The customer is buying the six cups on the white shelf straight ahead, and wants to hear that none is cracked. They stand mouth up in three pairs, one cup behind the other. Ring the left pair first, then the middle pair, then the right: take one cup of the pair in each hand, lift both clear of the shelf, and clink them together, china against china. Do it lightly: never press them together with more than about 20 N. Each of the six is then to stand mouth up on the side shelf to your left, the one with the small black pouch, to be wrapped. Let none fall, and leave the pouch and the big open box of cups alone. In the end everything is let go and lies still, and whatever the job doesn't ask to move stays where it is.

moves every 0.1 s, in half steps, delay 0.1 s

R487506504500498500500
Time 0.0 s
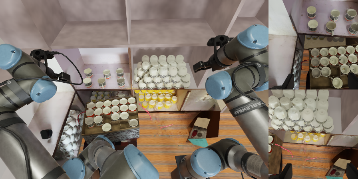C551 R583631380496587548600500508088 L400634368497587549600499507088

R476512510500496498500
R441526521502492498500
R417538531504488501500
R384552543506482501500
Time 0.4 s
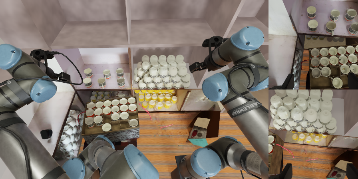C551 R577634383495587549599500511088 L400634368497587549600499507088

R373558547506480501500
R362564549506480501500
R364564549506480501500
R364562549506480501500
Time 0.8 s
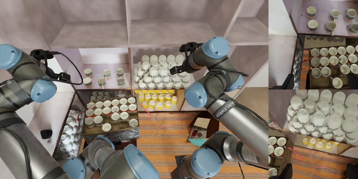C551 R554644391488585551597500523088 L400634368497587549600499507088

R364562549506478501500
R364562549504480501500
R364564549504480501500
R364562549504480501500
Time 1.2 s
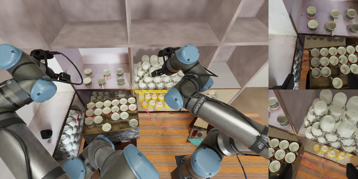C551 R526657401480583552593500536088 L400634368497587549600499507088

R365560547506478503500
R365562547506478503500
R363562547506480503500
R362562549506480503500
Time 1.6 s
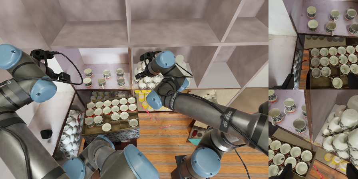C551 R502668409471581552588500548088 L400634368497587549600499507088

R362560549506480503500
R364562549506478503500
R362562549506478503500
R362564549504478503500
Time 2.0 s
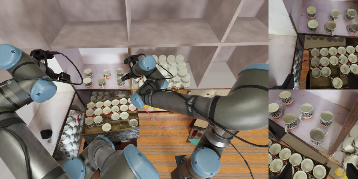C551 R480677417464579550581500558088 L400634368497587549600499507088

R363564547504480503500
R365564547504480503500
R363564547505480505500
R362562549505478505500
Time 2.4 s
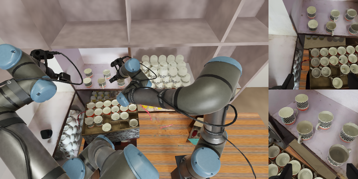C551 R452690427455576547572500569088 L400634368497587549600499507088

R363564547503480505500
R365564547504480503500
R365564547504480503500
R369562546503478505500
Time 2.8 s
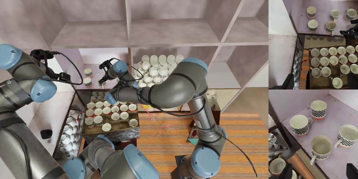C551 R431699435448574543564500577088 L400634368497587549600499507088

R371560544503480505500
R391554536503484505500
R410546531504486503500
R441532519502490502500
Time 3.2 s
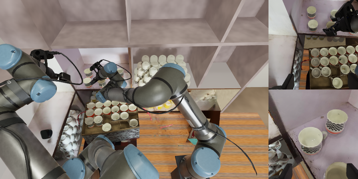C551 R409709442441571538555500584088 L400634368497587549600499507088

R461522513500494500500
R485512505
R491506502
hold
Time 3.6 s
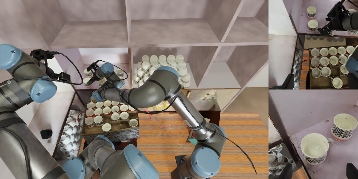C551 R403712445440571537552500585088 L400634368497587549600499507088

hold
R500504498
R500504498
hold
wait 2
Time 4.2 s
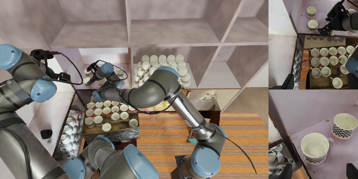C551 R403712445440571537552500586088 L400634368497587549600499507088

R486510508
R473518513
R444536528
R426548535
R428548535
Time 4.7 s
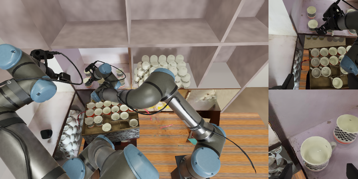C551 R396716448440571536552500586088 L400634368497587549600499507088

R446540526
R470524517
R479514512
R493506505
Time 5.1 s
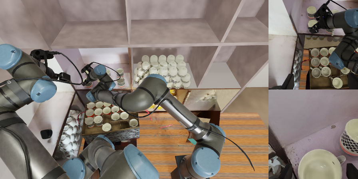C551 R387723452440571536552500586088 L400634368497587549600499507088

R496502501
hold
hold
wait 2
R502498502500500500460
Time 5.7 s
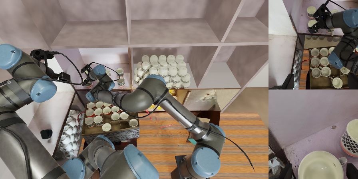C551 R386724452440571536552500586088 L400634368497587549600499507088

R502498502500500500460
R502498502500500500460 L498510512
R502498502500500500461 L495518524502500502500
R504482499500500500463 L491546555504502501500
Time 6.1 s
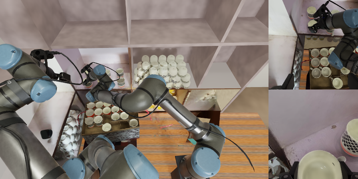C551 R386724452440571536552500586068 L399634369497587549600500507088

R507466495500498500463 L489564577506502501500
R530456469500494500463 L485588607508504500500
R549456448500490500490 L485594617510502500500
R580472414502482500490 L484602625510504500500
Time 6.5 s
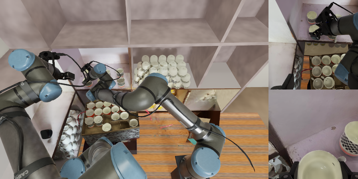C551 R389719449439571535550500587068 L397646384497585553600500506088

R594482396502478502490 L484602625508502500500
R609498379500474502490 L482602625508504500500
R609496379500474502490 L482604625508504500500
R609498381500474500490 L482604625510504500500
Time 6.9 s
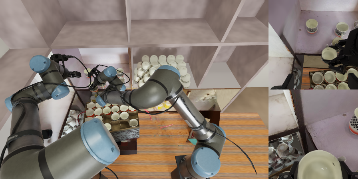C551 R406717431435571526538500593068 L394664406498581558600500504088

R606498382502476500490 L484604625510504500500
R589496399500480500490 L484600625510502500500
R576498415500482500490 L483600627510504500500
R548496444500488500490 L483600627508504500500
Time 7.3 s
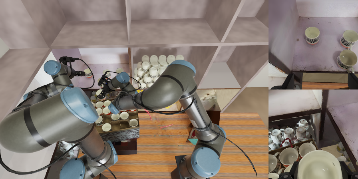C551 R424717410432571517524500597068 L391682429499578563600500502088

R534498464502492500490 L481600627510504500500
R513496484 L484598623508502500500
R505498493 L485598619510502500500
L488582602508502500500
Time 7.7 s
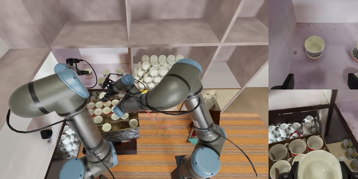C551 R430717404431571514519500598068 L387700452500574568600500500088

L490570584506502499500
L494544554
L497530538502502500500
L499512516
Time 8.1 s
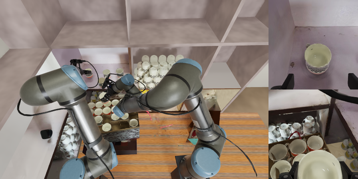C551 R430717404431571514519500598068 L385711465501571570600500499088

L500506508
hold
hold
L501512515
L501520529
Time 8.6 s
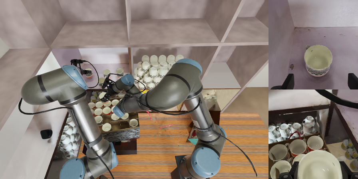C551 R430717404431571514519500598068 L385712467501571571600500498088

L501540559
L499552577
L500552575
L501542557
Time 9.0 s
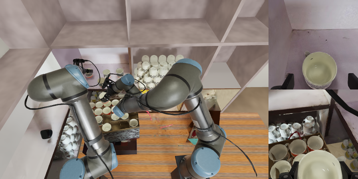C551 R430717404431571514519500598068 L385719477501571571600500498088

L500524533
L500518522
L500508508
L501504504
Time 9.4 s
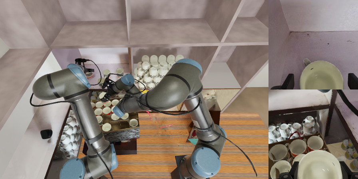C551 R430717404431571514519500598068 L385723484501571571600500498088

hold
hold
hold
L500502500500500500460
R500500498 L500500500500500500460
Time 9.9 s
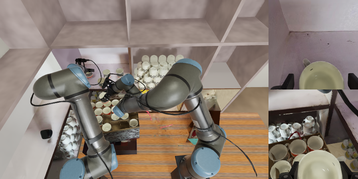C551 R430717404431571514519500598068 L385723484501571571600500498087

L500500500500500500460
L500500500500500500460
L499488496500500500464
L500474492500500500464
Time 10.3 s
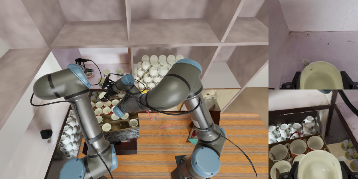C551 R430716404431571514519499598068 L385723484501571571600500498067

L501454464500502500464
L502442439500504500490
L504444397500508500490
L506452373502512500490
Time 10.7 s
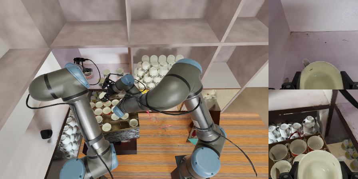C551 R430716404431571514519500598068 L386716477503571570600500496067

L507458351502514500490
L507458349502514500490
R491498502498494500490 L507458349500512500490
R481496504498488500490 L507460347500512500490
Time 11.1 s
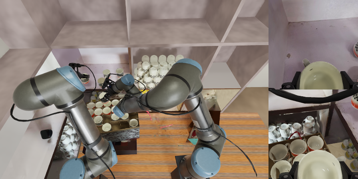C551 R430716404431571513519500598068 L388708447509571570599500487067

R457490510500470502490 L507460347500514500490
R442490513500458500490 L507462347502514500490
R421484517500442500490 L508462353502514500490
R415484518500438500490 L508464355502512500490
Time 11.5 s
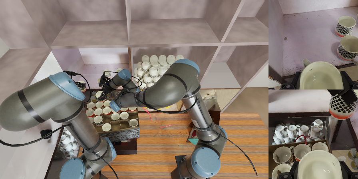C551 R422714405429571500499500600068 L389703423515571569598500480067

R413484520500436500490 L505468379500510500490
R415486518500438500490 L505474399500508500490
R428488516500446500490 L504482436
R440490515500454500490 L503488456502504500490
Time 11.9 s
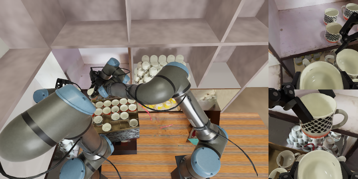C551 R406710408435571473461500592068 L390698402519571568596500474067

R463498511500470500490 L500496482
R474500507500480500490 L500498492
R489504502498492500490
R496504501
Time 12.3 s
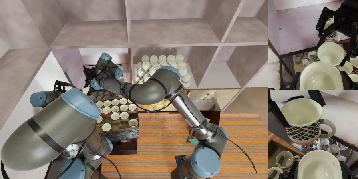C551 R399709410441571461445500583068 L390697398520571568596500472067

R500506500
R500506500
R500504500
R500504500
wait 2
